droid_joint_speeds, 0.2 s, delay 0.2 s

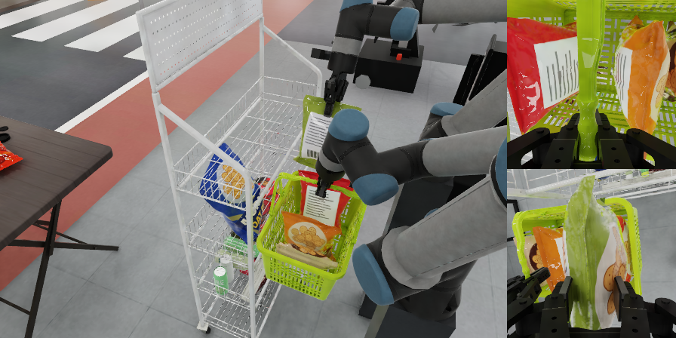R joints -189 -115 126 -99 -68 1, 331 -73 1129, 3 37 -93, -17 -91 -37, 32. L joints -225 -113 154 -151 -95 -228, 296 107 987, 17 -31 -94, 0 95 -31, 5. Camera 186 848 1649, 30 -72 -63, -92 -38 0

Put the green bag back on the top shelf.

[-0.02, 0.29, -0.21, -0.23, -0.32, 1.19, 1.00, -0.17, -0.06, -0.03, 0.18, 0.08, 0.19, 1.00]
